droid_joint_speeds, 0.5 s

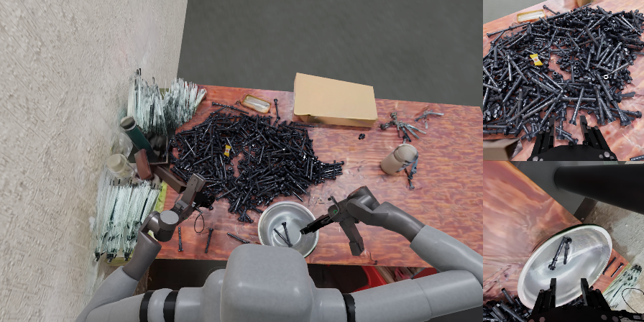R joints -61 104 44 -119 -81 -59 -16, 272 -188 135, -9 51 -86, -56 69 47, 38. L joints 11 52 8 -130 -46 48 -1, 409 177 129, 65 -44 -62, -57 -82 -2, 39. Camera -3 33 1217, 45 2 -89, 2 -100 -1

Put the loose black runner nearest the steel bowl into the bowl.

[0.37, -0.30, -0.17, 0.21, -1.00, -0.22, -1.03, 0.44, -0.12, 0.41, 0.18, -0.01, 0.17, -0.28, -0.63, 0.45]
